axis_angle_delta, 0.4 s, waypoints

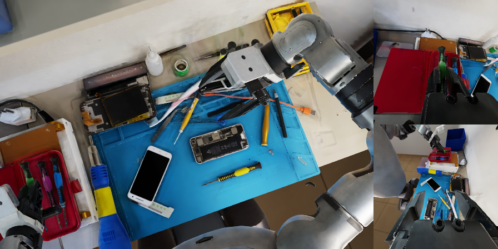R 256 -94 253, -15 81 -57, 99 17 -3, 59. L 236 267 128, 75 -10 -66, 1 -99 16, 12. Camera 131 -5 867, 16 -6 -99, -32 -95 0

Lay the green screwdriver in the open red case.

right position: 0.0 0.0 0.0; rotation: -0.98 -0.07 -0.16 0.1; gripper: 6.0
left position: -0.2 -0.1 -2.1; rotation: -0.24 0.97 0.00 3.0; gripper: 0.0
